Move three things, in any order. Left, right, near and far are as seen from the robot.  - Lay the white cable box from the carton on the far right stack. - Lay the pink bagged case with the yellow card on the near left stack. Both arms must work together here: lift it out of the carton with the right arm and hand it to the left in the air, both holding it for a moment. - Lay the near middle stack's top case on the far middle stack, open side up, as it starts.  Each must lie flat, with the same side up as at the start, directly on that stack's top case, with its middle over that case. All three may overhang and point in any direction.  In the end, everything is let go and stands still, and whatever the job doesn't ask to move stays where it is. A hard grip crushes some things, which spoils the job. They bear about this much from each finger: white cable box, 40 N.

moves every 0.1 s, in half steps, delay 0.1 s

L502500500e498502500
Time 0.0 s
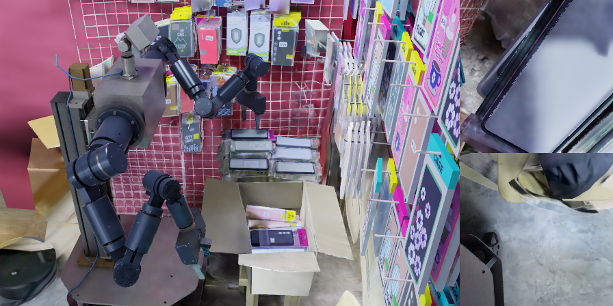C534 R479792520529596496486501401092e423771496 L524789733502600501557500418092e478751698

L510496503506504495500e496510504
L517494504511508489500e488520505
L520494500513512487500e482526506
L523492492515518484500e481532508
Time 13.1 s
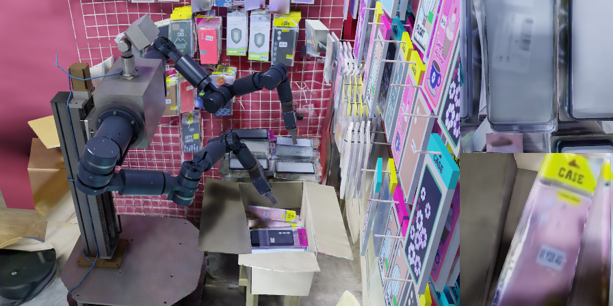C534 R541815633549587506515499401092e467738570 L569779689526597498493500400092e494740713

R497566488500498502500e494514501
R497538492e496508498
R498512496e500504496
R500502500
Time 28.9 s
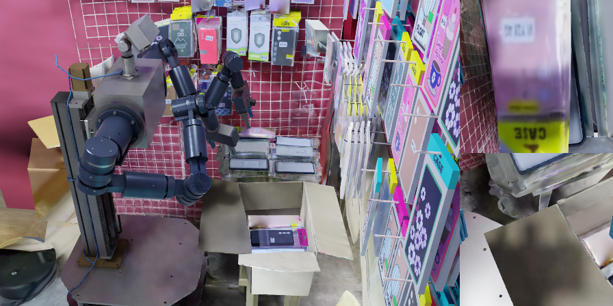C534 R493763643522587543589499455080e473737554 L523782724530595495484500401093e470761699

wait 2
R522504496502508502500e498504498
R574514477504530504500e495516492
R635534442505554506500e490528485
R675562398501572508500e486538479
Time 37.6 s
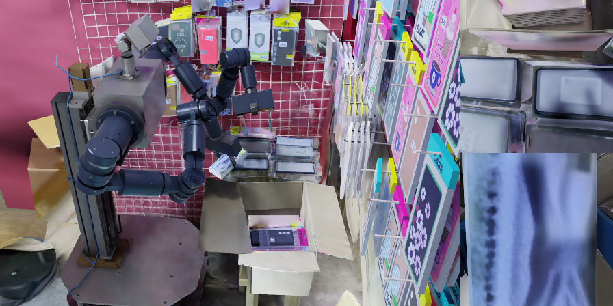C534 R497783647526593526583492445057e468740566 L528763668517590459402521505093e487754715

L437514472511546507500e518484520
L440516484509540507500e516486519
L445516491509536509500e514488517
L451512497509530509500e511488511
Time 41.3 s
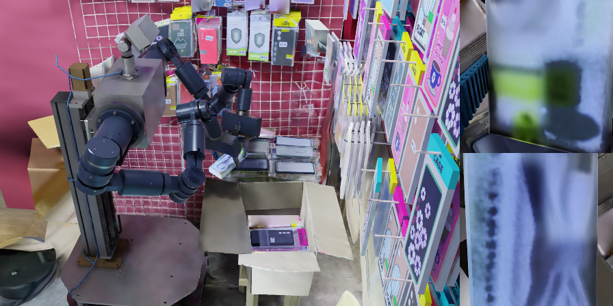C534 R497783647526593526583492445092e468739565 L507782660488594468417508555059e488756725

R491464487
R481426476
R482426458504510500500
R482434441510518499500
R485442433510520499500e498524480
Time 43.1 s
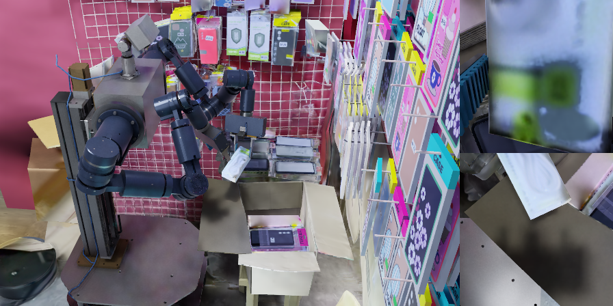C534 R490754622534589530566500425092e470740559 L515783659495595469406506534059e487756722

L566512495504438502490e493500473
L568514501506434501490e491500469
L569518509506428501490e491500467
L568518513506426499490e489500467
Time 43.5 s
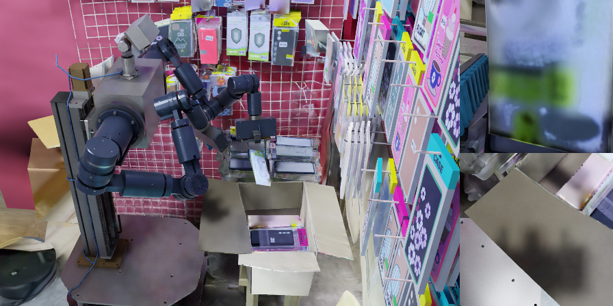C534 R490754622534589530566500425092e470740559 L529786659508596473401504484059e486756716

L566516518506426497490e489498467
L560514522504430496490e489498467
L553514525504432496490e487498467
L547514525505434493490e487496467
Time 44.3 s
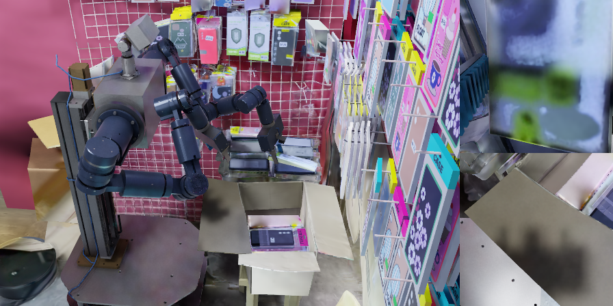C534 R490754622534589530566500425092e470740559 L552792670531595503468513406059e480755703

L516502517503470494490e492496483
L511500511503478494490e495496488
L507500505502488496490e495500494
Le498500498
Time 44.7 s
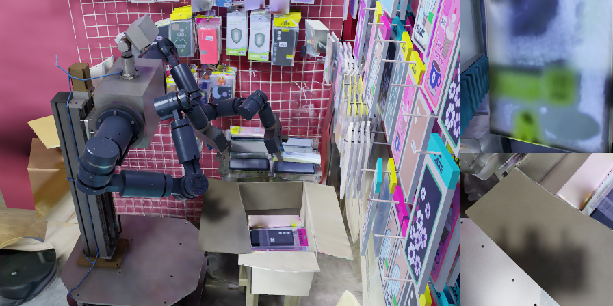C534 R490754622534589530566500425092e470740559 L555793673534594510485516402059e479754700

hold
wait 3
L500510500
L498522500
L498528500
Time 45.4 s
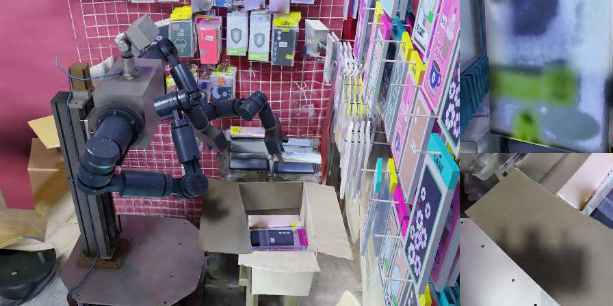C534 R490754622534589530566500425092e470740559 L555794673534593510486515402059e479754700

L500528502e509512531
L500524500e514510535
L500520502
L500514500
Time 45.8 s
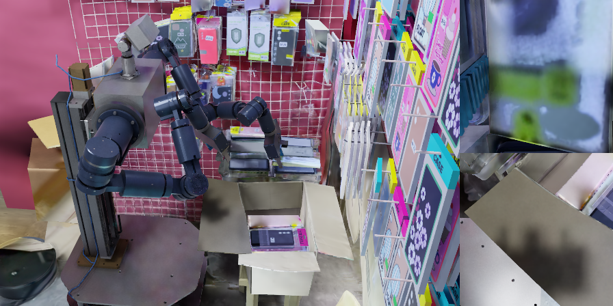C534 R490754622534589530566500425092e470740559 L555800673534593510486516402059e480757704

L500510502
L500506500498500500516e507502513
L500502500498500500516e507500513
L500500502500502500505
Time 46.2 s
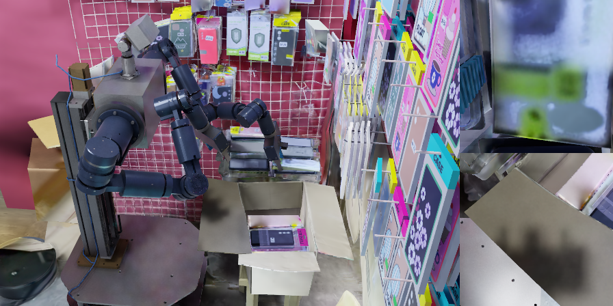C534 R490754622534589530566500425092e470740559 L554802673534594510486515402072e480757706

hold
hold
hold
L496456502
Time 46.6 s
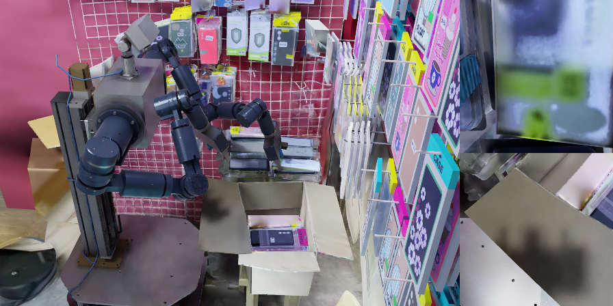C534 R490754622534589530566500425092e470740559 L554802673534594509486515402075e480757706

L491412507
L481400512
L472406519
L483448510e519482508
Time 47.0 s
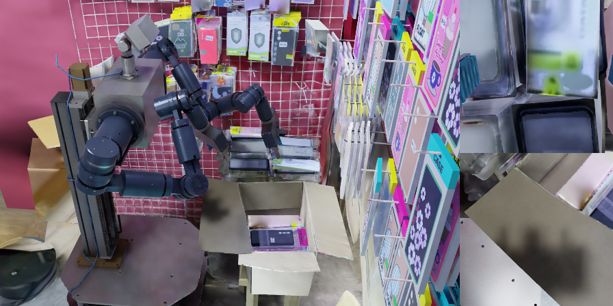C534 R490754622534589530566500425092e470740559 L551785675534594510486515402075e483753705

L496488502e513492513
hold
hold
hold
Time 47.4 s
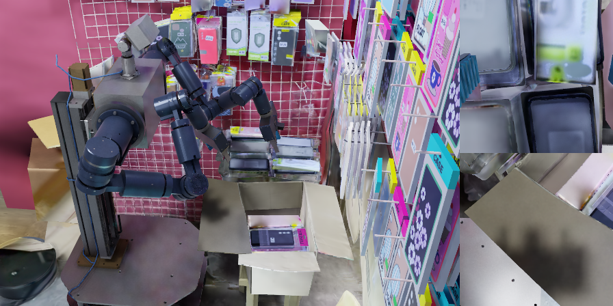C534 R490754622534589530566500425092e470740559 L550781676534594509486515402075e485751706

hold
hold
hold
hold
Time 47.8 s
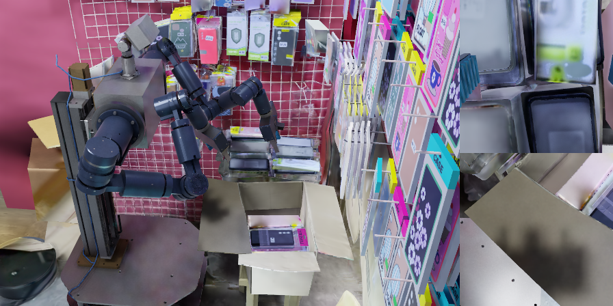C534 R490754622534589530566500425092e470740559 L550781676534594509486515402075e485751706

hold
hold
hold
hold
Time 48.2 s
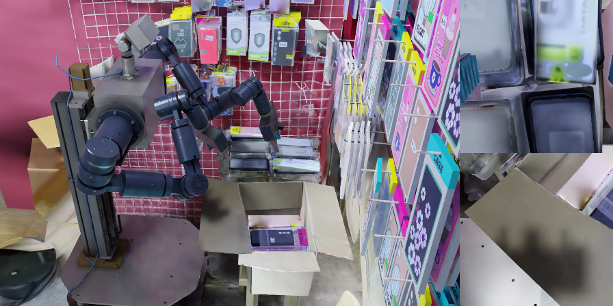C534 R490754622534589530566500425092e470740559 L550781676534594509486515402075e485751706

hold
hold
hold
hold
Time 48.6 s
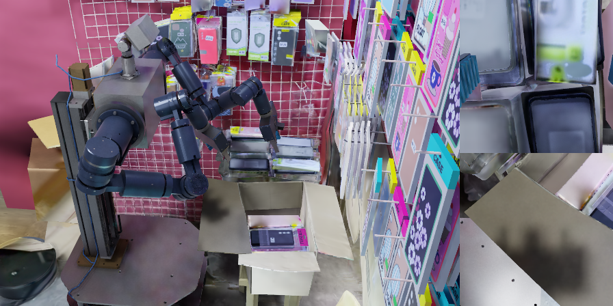C534 R490754622534589530566500425092e470740559 L550781676534594509486515402075e485751706

done
